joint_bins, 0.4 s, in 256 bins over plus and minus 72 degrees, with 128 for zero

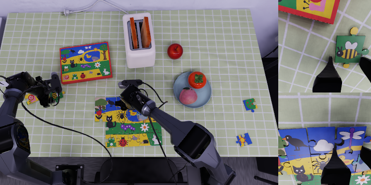R joints 47 127 -97 -1 64 47, 299 20 16, -1 -1 -100, 1 -100 1, 49. L joints 19 115 -75 -4 53 90, 360 411 10, 0 0 -100, -94 -35 0, 56. Camera 149 -3 848, 25 -1 -97, -2 -100 0

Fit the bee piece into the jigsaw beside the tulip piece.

128 128 128 128 128 127 109 128 128 128 128 128 128 109
